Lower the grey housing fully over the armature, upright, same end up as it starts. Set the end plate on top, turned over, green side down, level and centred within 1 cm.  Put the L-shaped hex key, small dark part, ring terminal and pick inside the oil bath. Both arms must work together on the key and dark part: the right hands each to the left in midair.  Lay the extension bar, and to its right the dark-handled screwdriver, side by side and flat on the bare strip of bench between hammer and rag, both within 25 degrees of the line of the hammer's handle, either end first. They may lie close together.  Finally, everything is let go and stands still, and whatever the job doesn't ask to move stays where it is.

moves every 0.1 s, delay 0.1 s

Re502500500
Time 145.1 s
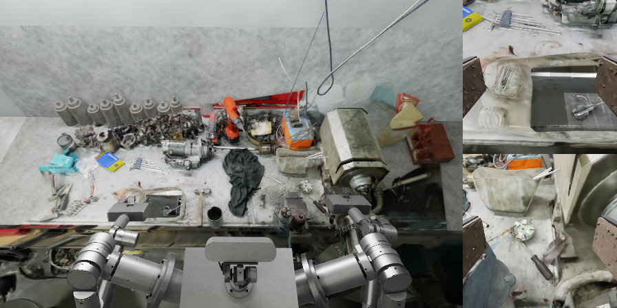C556 R617774386501560580600500498078e615770245 L392792384498565576600501502078e390763237

R503501501500499499500e508498499 L500503498
R504500502501498499500e517496498 L500503498
R505499503501497498500e526493497 L500502499
R505500503501496497500e534491498 L501502499
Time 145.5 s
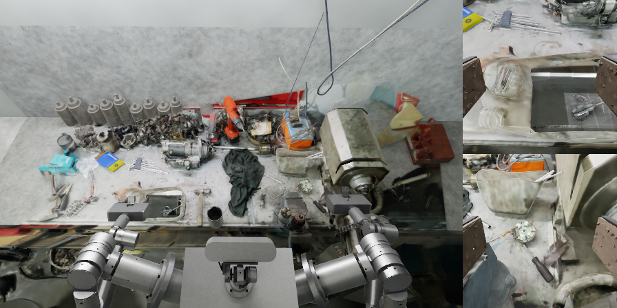C556 R617773387500559580600500501078e620769245 L392792384498565576600501501078e390763237

R504499503501495497500e540487498 L500502499
R504500503500493497500e547482500
R504500503500492497500e552477502
R504500502499492497500e554471503
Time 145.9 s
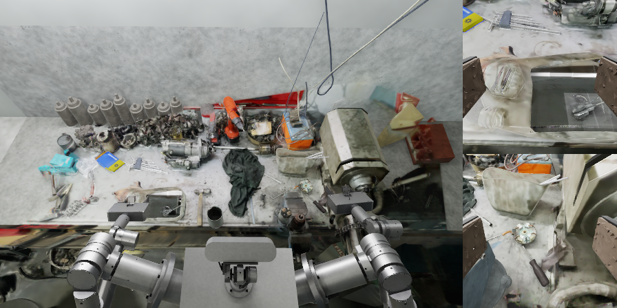C556 R617773389494559581599496510078e638763245 L392792384498565576600501501078e390763237

R504501501498492497500e556465506
R504501501498492497500e557458508
R504502500497492497500e556452512
R504503499495492498500e553446516
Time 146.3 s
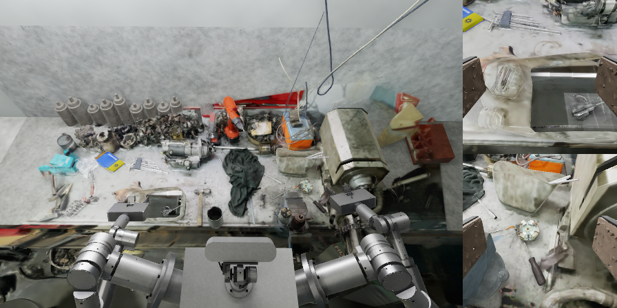C556 R618773389486561578597493523078e661747248 L392792384498565576600501502078e390763237

R504503498494491498500e550440520
R504503497494492498500e544435523
R504504496493494498500e538432527
R504504497492494497500e532431532
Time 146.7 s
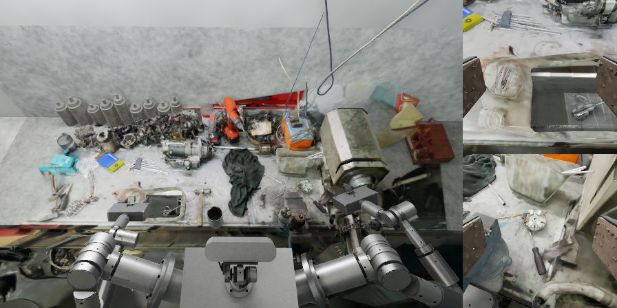C556 R618774387478568570594495535078e682721257 L392792384498565576600501502078e390763237

R505504497492494497500e524430535
R505503498492496498500e517430537
R504503498492497498500e509432540
R503502499492497497500e503436541
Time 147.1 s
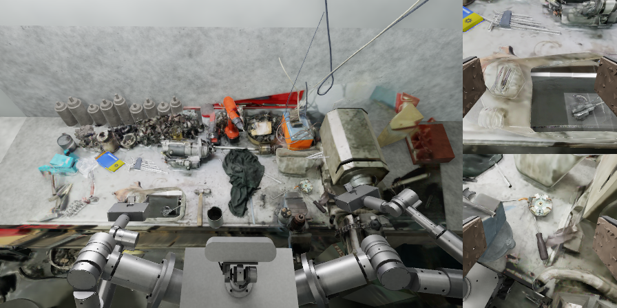C556 R619776386475577559591497542078e691692272 L392792384498565576600501502078e390763237

R503503500492498497500e497441542
R502502502493499498500e491446541
R502502502493499497500e487450540
R501502502494500497500e484456537
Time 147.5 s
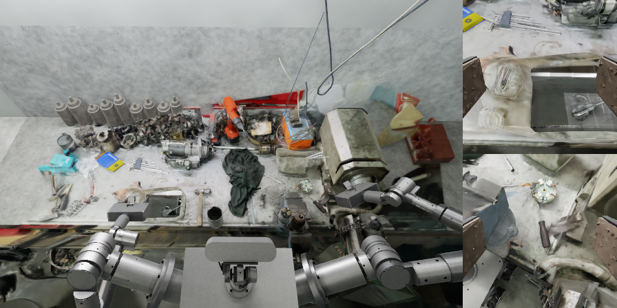C556 R619777385476584548590500545078e690668290 L392792384498565576600501502078e390763237

R500501503495500498500e483462534
R500503503495500498500e483470530
R500504502496501498500e483473528
R499498506e486480520
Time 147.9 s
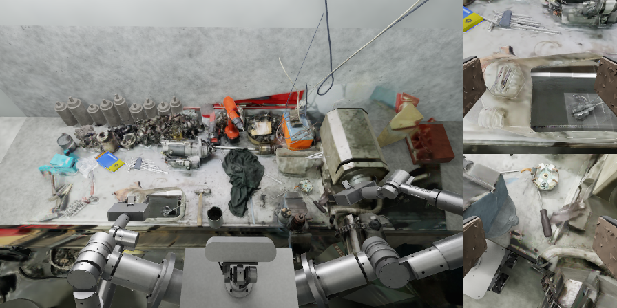C556 R619779385480589541590501544078e683653303 L392792384498565576600501502078e390763237

R499500504499500499500e490488513
R500500503e494493509
R500499502e498498503
R501499502
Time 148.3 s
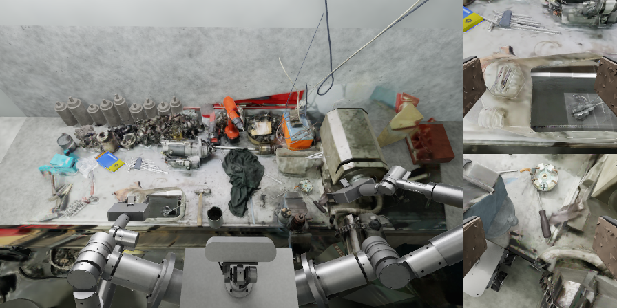C556 R619779386481590539590500544078e679648309 L392792384498565576600501502078e390763237

R500499503
R500499502
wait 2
L513502500496506504500
L526503500492512507500
L544504502489522511500
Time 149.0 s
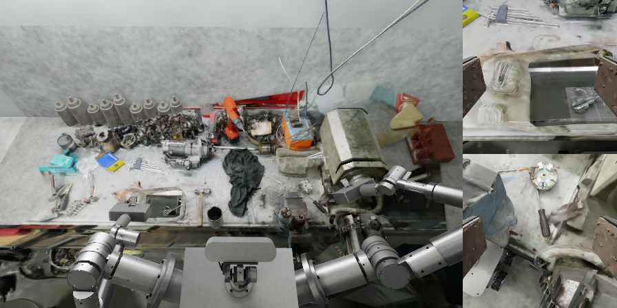C556 R619779386481590539590500544078e679647309 L395793383500569572600505496078e387765242

L558506503486531514500
L562505503486534513500
L562503504487534511500
L563503505489536508500
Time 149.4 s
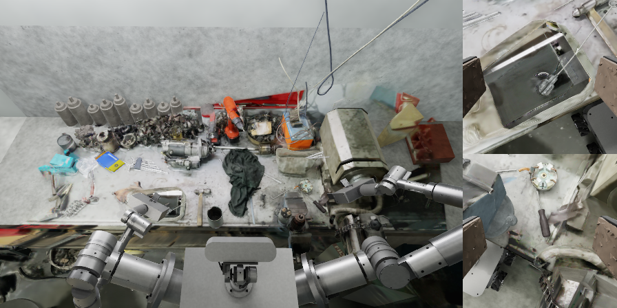C556 R619779386481590539590500544078e679647309 L420796382514584553585516450078e372775271

L563503505490537507500
L562504504491536505500
L563503504492537502500
L562503503493538499500
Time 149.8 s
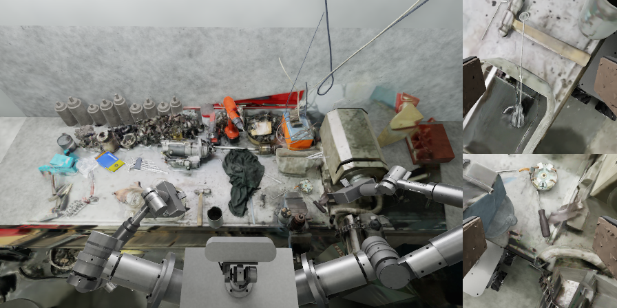C556 R619779386481590539590500544078e679648309 L447800383528592526543511411078e373778307

L562504503494538497500
L559504503495535495500
L557503502495533494500
L541501501497523495500
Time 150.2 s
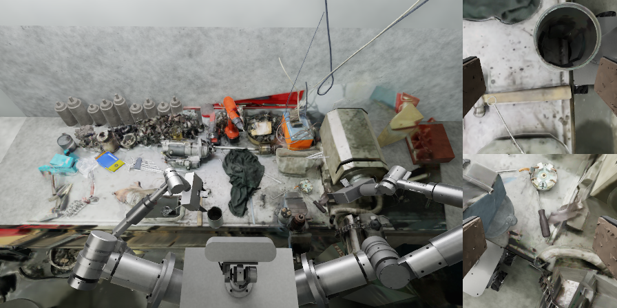C556 R619779386481590539590500544078e679648309 L472803383539592497488502401078e382775330

L525500502499513496500
L511501501499507498500
L503500500
hold
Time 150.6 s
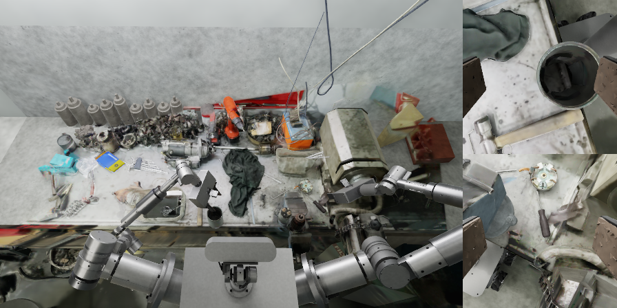C556 R619779386481590539590500544078e679648309 L482803383542590487470501405078e388772338

hold
hold
L501506500500500500460
L502512500500500500460
L503520500500500500473
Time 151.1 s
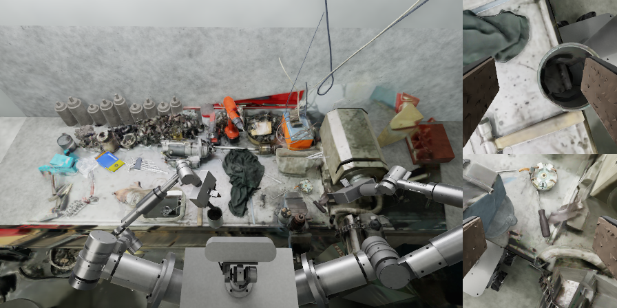C556 R619779386481590539590500544078e679648309 L482804383542590487470501405050e389773337

L504526500500500500490
L502523499
L500517499
L500514500
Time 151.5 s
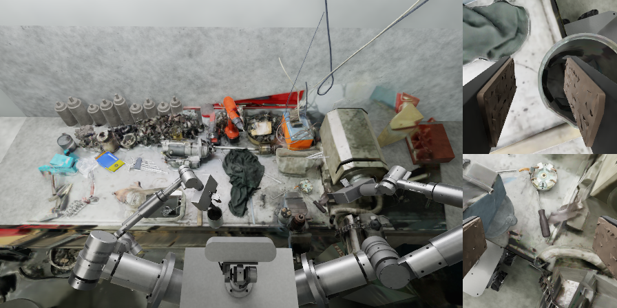C556 R619779386481590539590500544078e679648309 L483814384542590487470501405033e389774334

L500514500
L500510500
L500506500
L500502500500500500467
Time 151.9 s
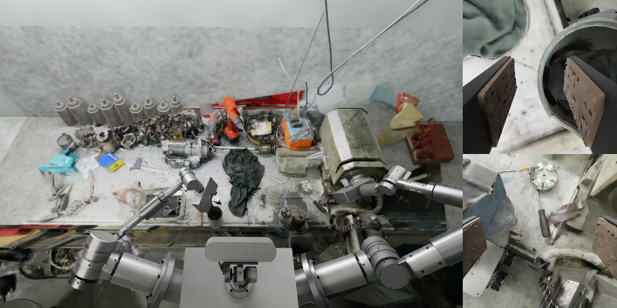C556 R619779386481590539590500544078e679648309 L483818384542590487470501405033e388775333

L500500499500500500467
L500500500500500500487
L500501500500499500493
L500500500500500500493
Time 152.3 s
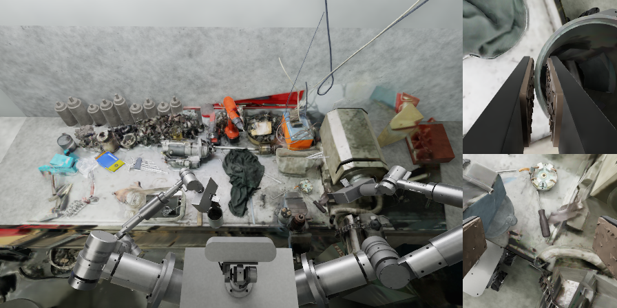C556 R619779386481590539590500544078e679648309 L483819383542590487470500405007e388775333

L500500500500500500493
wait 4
L503493502
L505486504
L506469503
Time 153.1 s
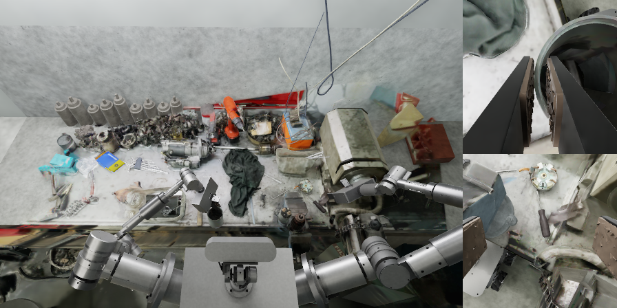C556 R619779386481590539590500544078e679648309 L483818384541590487470500405007e389775334

L507454501
L515452500
L521455499
L530457497500498500493
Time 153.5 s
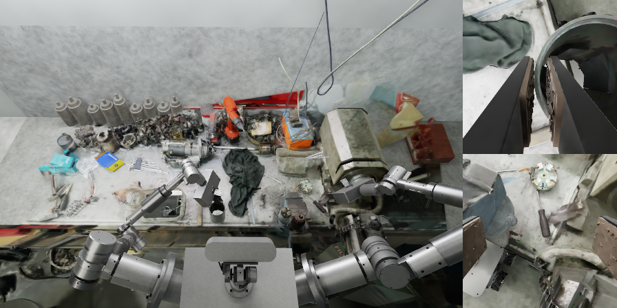C556 R619779386481590539590500544078e679648309 L488801384540591487471499404007e395771341

L537460497500497500493
L541461496
L541460496501498499493
L541460496
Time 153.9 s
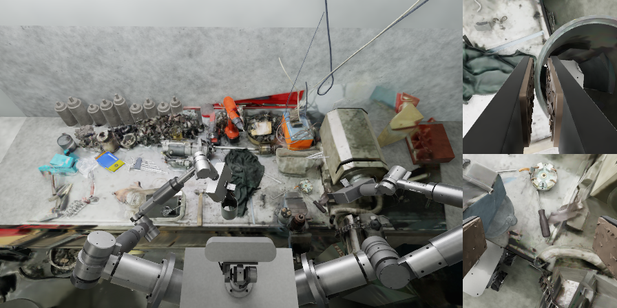C556 R619779386481590539590500544078e679648309 L503784382541591488474499403007e408765351

L541461496500498500493
L541461496500497500493
L541460495
L541460495501498499493
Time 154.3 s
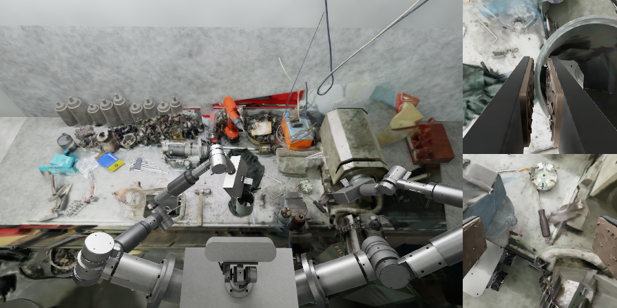C556 R619779386481590539590500544078e679648309 L520768381541591490478499403007e425755358

L541460495
L540462494500498500493
L540464494
L540473491501499499493e525465509
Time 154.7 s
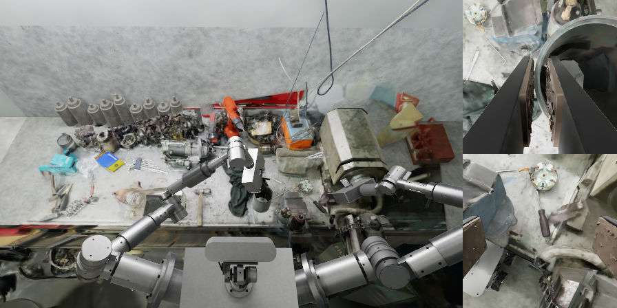C556 R619779386481590539590500544078e679648309 L537753379542591491481500402007e439742363

L540481489e521469506
L538490487500499500493
L538495485
L538498483
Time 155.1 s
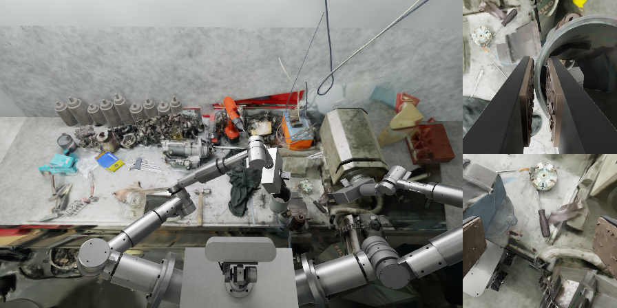C556 R619779386481590539590500544078e679648309 L554746374542590493482500402007e450730364

L539498482e520475497
L537499484e517472498
L535498484
L525498489
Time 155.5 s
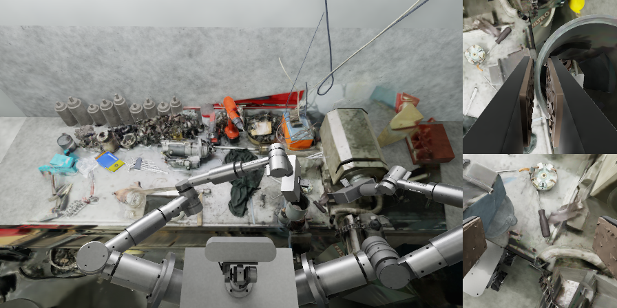C556 R619779386481590539590500544078e679648309 L570746367542590492482500402007e459721362

L516498492
L507499496e501489502
L502499499e497492505
hold
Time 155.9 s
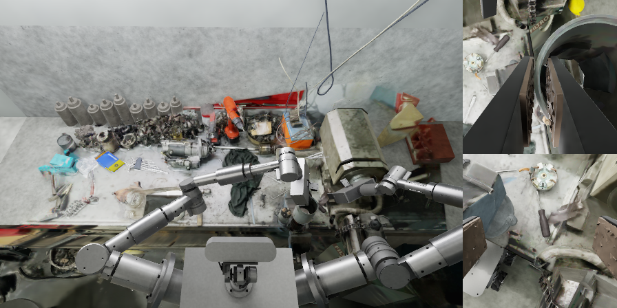C556 R619779386481590539590500544078e679648309 L576746364542590492482500402007e462717360

hold
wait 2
L500502501
L501504501
L501508501
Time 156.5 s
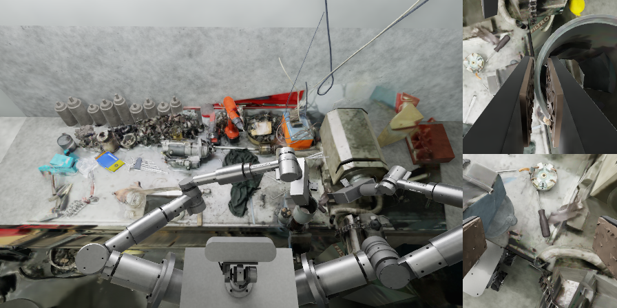C556 R619779386481590539590500544078e679648309 L576747364542590492482500402007e462716361

L501511501e494497505
L500515501e493498506
L499518502
L500520501
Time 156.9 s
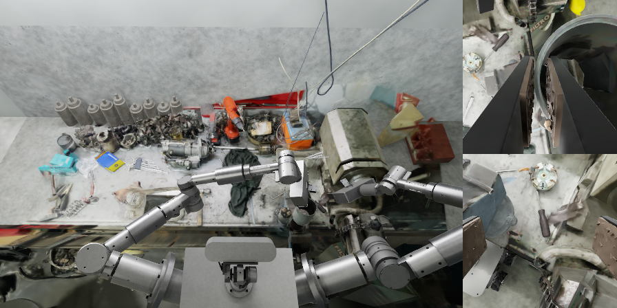C556 R619779386481590539590500544078e679648309 L576752365543590492482500402007e460717362

L500521500
L500521499e494505503
L500520500e493502504
L499520501
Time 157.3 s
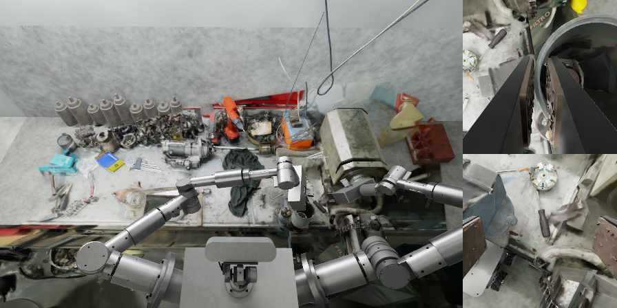C556 R619779386481590539590500544078e679648309 L577762364542590492482500402007e458721362

L499520500
L500520500
L500521500
L500520499e495502502
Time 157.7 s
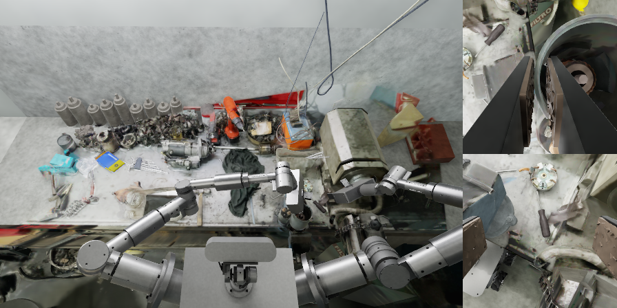C556 R619779386481590539590500544078e679648309 L576771365543590493482500402007e456724362

L500519499e495499504
L500515501
L500512501
L499509500
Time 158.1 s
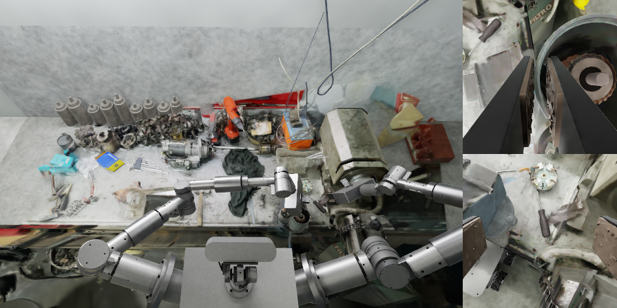C556 R619779386481590539590500544078e679648309 L576777365542590493482500402007e455725362

L498509499
L498507499e496496504
L498505499e496493506
L498503501
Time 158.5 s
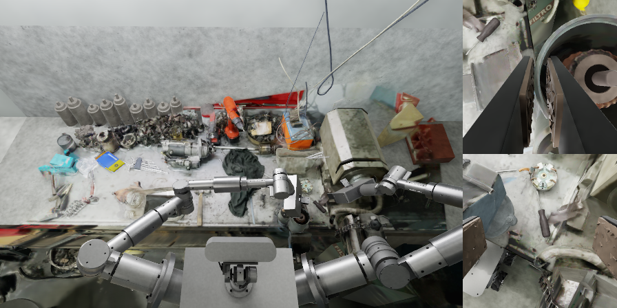C556 R619779386481590539590500544078e679648309 L576779365543590492482500402008e454726363

hold
hold
hold
R499512502498499499472 L500501500500501500514
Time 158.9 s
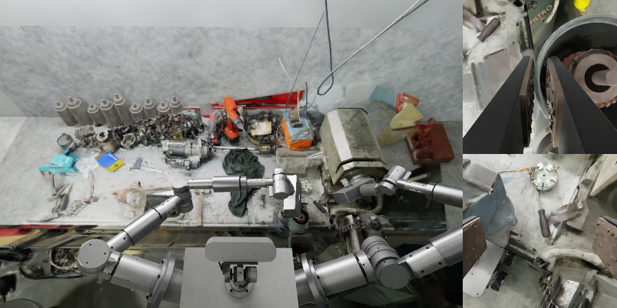C556 R619779386481590539590500544078e678647311 L576779365544590492483500402008e453725363

R499524504496497498472 L500500500500501500509
R500543504493494495490 L499493500
R499557506492493494500 L500485500
R499562504491492494500 L500473501e501480507
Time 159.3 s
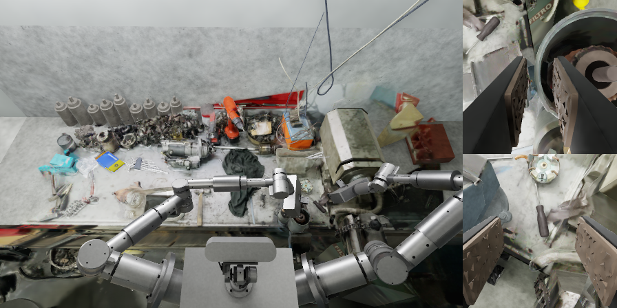C556 R619791389483593533588499548052e666643332 L576778365543590492482500402016e453724364

R499562504490491494500 L500464500e502475508
R499559505490493495500 L492471516500492502534
R499555504491495496500 L483482529499485504534
R500539502494496497500 L476493538498480505515
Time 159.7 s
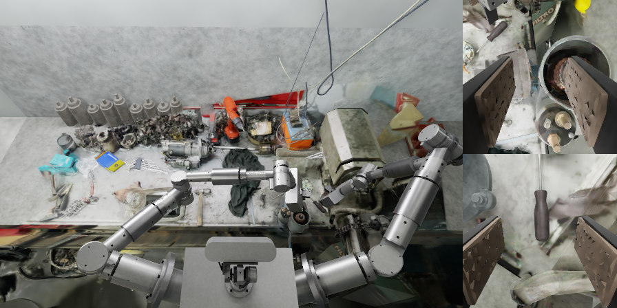C556 R619816393488598518580499559051e654656357 L574766368542591494490499401043e453716367

R499524500496498499500 L471502546497475506500
R499511499 L473519538498474506500
R500503499 L477534527499474505500
L480547519499474504500
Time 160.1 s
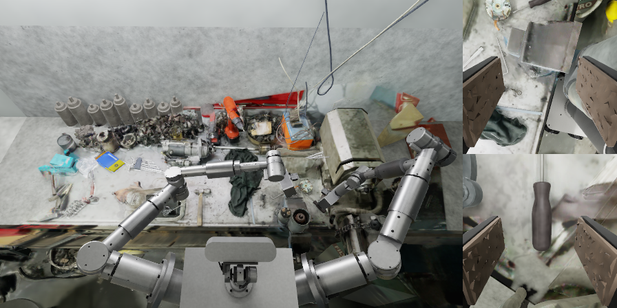C556 R618825393489598513579501562051e654666362 L562770386534594507529496404050e448716370

L482555513499474503500
L482557511500474503500e496534488
L482557510501474503500e498534486
L482557509501474501500
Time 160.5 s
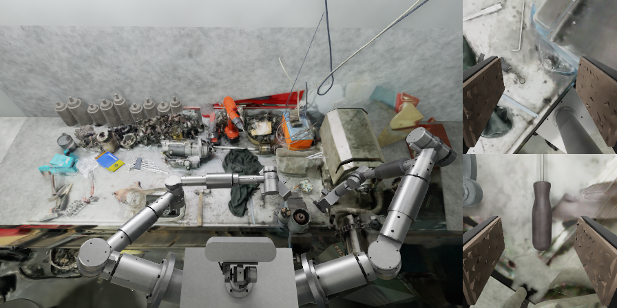C556 R618825393489598513579501562051e654666362 L554793392525595518565498424050e446728367

L482557511502475500500
L483554510502476500500
L484551509502477500500
L488537505502484500500
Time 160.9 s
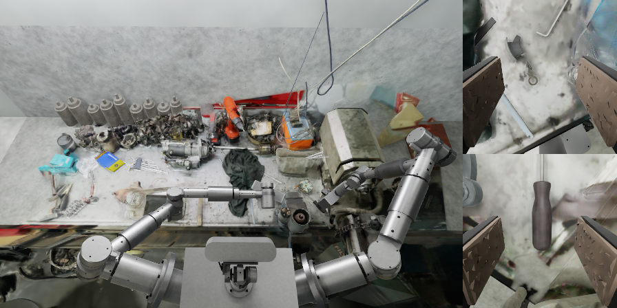C556 R618825393489599513579501562051e654666362 L547816397515595529590499456050e446739361

L493522502502491500500
L497510502501496500500
hold
hold
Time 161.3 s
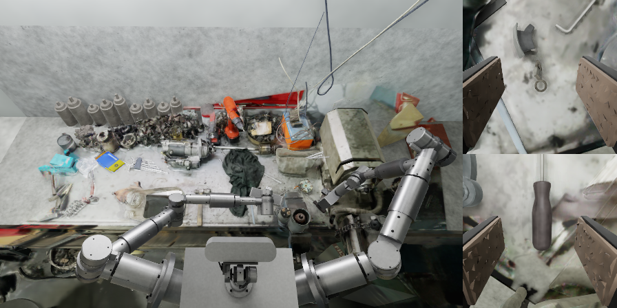C556 R618825393489599513579501562051e654666362 L544825398511594533594500467050e447743357

hold
R500507501500500500493 L500507500500500500488
R500515502500500500493 L500514501500499500488
R499525502 L499524501
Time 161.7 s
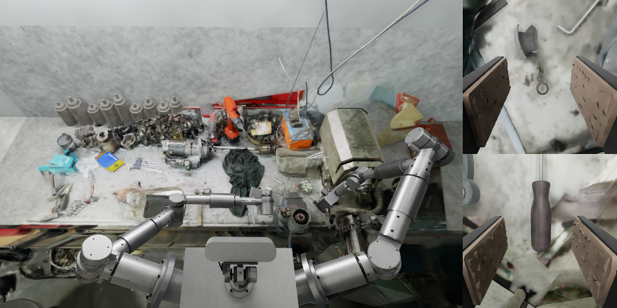C556 R619827393489599513579500562046e653668363 L544827399511594533595500467041e447744356

R499531502 L499531501
R499527500 L499527500
R500521500 L500521499
R500514500 L500514499
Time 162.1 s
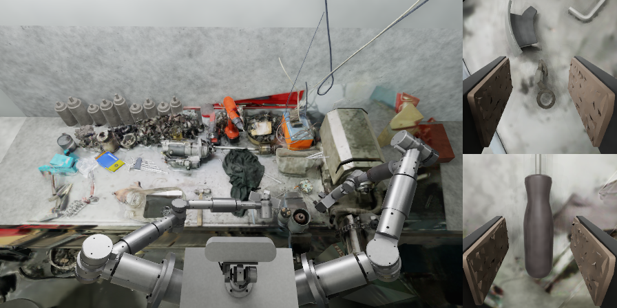C556 R618838394489599513579501562045e650676368 L544838399511594533595500468039e449746353

R500509499 L500508499e502496501
R500504499500501500460 L500503500500499500461e501495504
R500501499500501500460 L500500501500500500461
R499500500500500500476 L500500501500500500481
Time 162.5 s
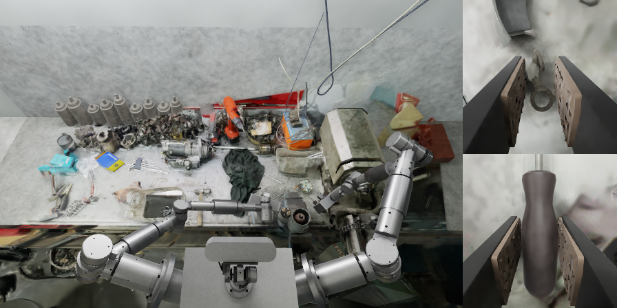C556 R618841394489598513579501561024e649680370 L544842398511594532595500468016e451746352

R500500500500500500477 L500500500500500500487
R500500500500500500477 L500500500500500500487
R500500500500500500477 L499500500500500500487
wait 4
R501490499 L498487500
R502481498 L496474500
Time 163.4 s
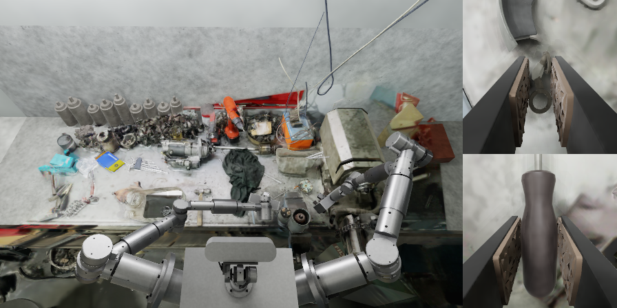C556 R618841394489598513579501561023e649678369 L543841398511594533595500468014e449745353

R498469503 L490458502
R495461507500502500490 L486446501
R482464525500505500490 L474455503
R469469541500507501490 L463467503499500500490
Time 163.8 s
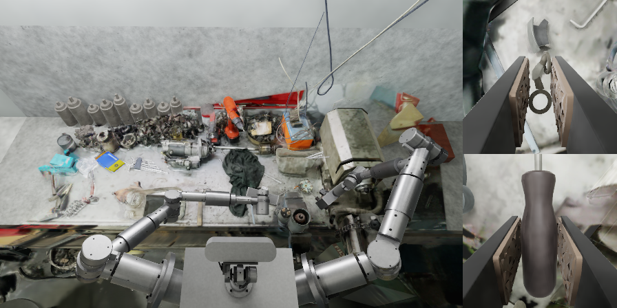C556 R617828396490599513581501559023e651669365 L539822398511594533595500468014e440742361

R463472543500508501490 L450484502498500501490
R462474540500508501490 L441496502498499501490
R456479530500507501490 L436501502498499501490e439518501
R453483522500507501490 L435501501498500501490e439519495
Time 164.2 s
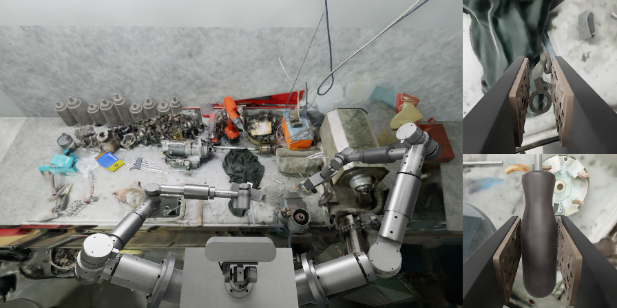C556 R601816413490599514587502549023e644666368 L517815399510595530595500468014e419743368

R447489510500507500490 L435502500497499501490
R444494501500507500490 L435502501
R440499491500506501490 L435502501498500501490
R437501486500507501490 L434502501497500501490
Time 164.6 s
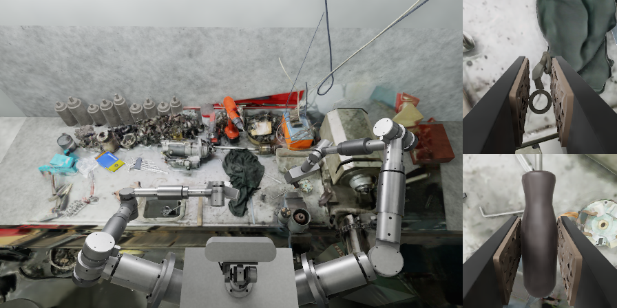C556 R578812417491598515593503537023e626663374 L490815399509596528595500468014e393748365

R437503484499506500490 L434501501e443505477
R436503485500506500490 L435501501498499501490e446505472
R436503484500507501490 L435503499497499501490
R436503484500506501490 L435502500497499501490
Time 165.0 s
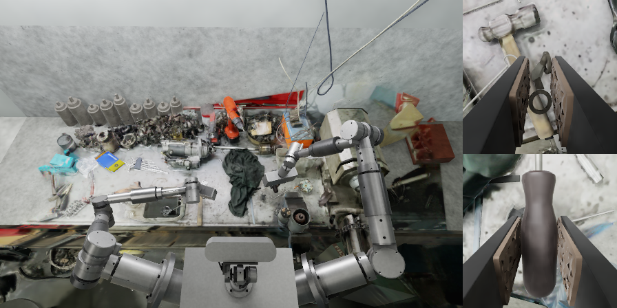C556 R551813411492598516597504525023e602663376 L462816399508597524595500468014e369748356

R438502484500507501490 L435501500
R437503483500507500490 L436501500498499501490
R437503483500506500490 L443509500e463493468
R437503483500506501490 L452515500498500501490e472497469
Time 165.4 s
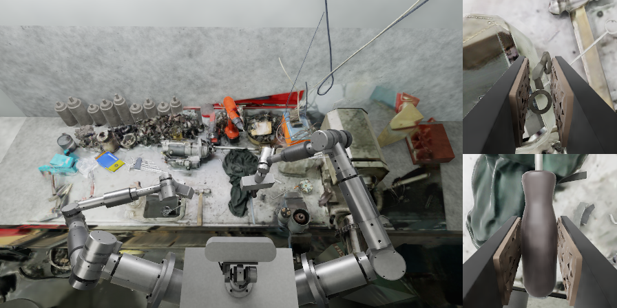C556 R525815405493598517599505514023e579666374 L436816400507597522595500468014e349743345

R438503484500507501490 L467528498
R437503484499507501490 L480537498
R445510485499506501490 L487539499
R453517486500505501490 L490539498
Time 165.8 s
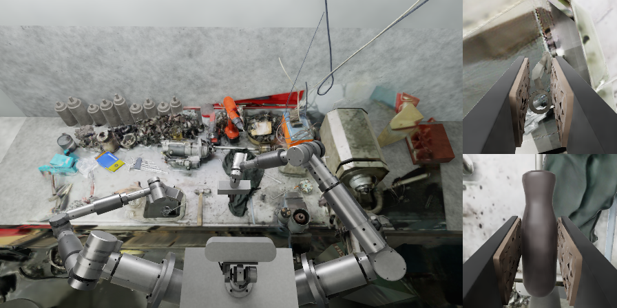C556 R497816399493598517600507503023e561674368 L423828400507598520595500468014e342743336

R469530490500503500490 L494528498
R482541493 L497518499e503510492
R491543495 L499508500e502507494
R495542496 L500502499
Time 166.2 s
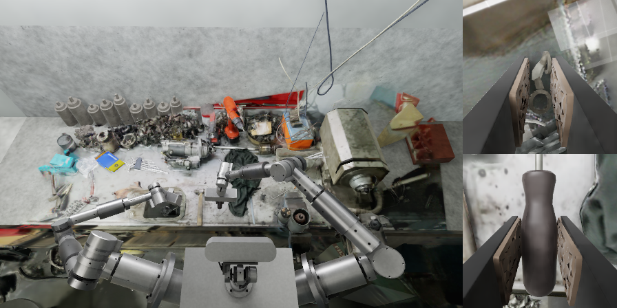C556 R485829395493598518600507498023e551688365 L421839400506598520595500468014e343747333

R498529497
R500516498
R500508500
R500505499
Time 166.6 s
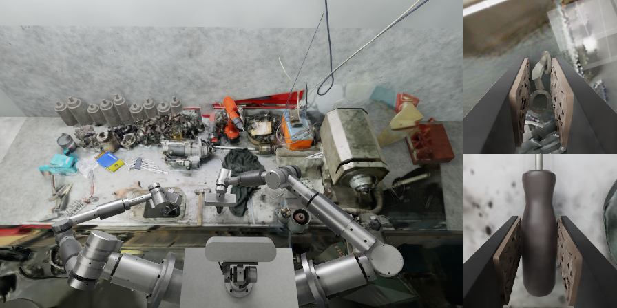C556 R484840395493598517600507498023e549699364 L421839400506598520595500468014e343748333

R500502499
hold
hold
hold
R500500501500501500514 L500500500500500500514
